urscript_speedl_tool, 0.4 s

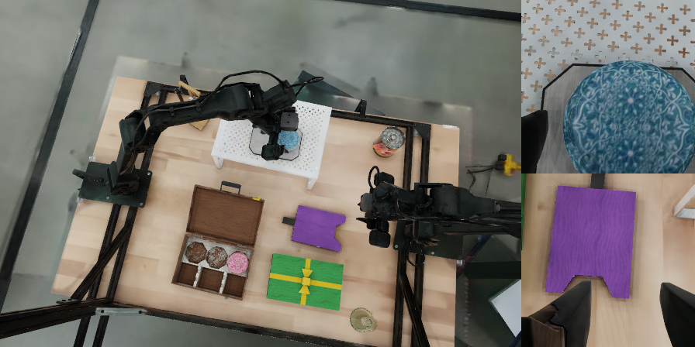R 268 929 156, -46 89 8, 17 0 99, 34. L 75 949 374, 53 84 -8, -16 0 -99, 80. Camera 1147, 0 96 27, 100 0 0

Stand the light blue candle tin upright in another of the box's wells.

speedl(in_tool([0.000, 0.000, 0.000, 0.00, 0.00, 0.00]), a=5) # right
rq_move(147) # right
speedl(in_tool([0.000, 0.000, 0.001, 0.00, 0.00, 0.01]), a=5) # left
rq_move(88) # left
